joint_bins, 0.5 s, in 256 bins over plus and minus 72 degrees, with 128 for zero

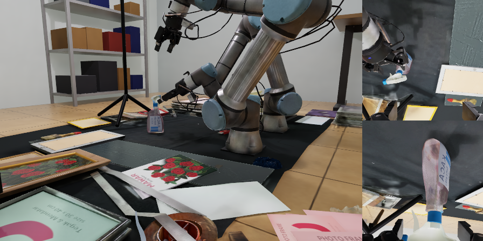R joints 127 -69 128 -206 -111 9, 473 174 173, 84 17 -51, -24 97 -6, 76. L joints 73 -126 113 -103 -81 -16, 371 289 411, 47 2 -88, -3 100 1, 88. Camera -374 1227 327, 56 -81 -19, -82 -57 0

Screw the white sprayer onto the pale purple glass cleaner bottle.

130 118 129 138 126 129 222 128 128 128 128 128 128 255
